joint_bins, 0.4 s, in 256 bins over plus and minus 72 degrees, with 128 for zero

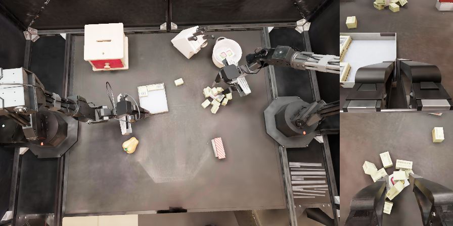R joints -49 -5 52 62 45 -120, 129 -181 67, -25 63 -74, 92 39 1, 32. L joints 10 14 66 4 -53 1, 53 95 28, 10 -90 -42, -99 -11 1, 1. Camera -146 15 917, 22 -1 -98, -4 -100 0

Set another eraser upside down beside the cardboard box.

128 133 127 128 129 128 139 128 128 128 128 128 128 0
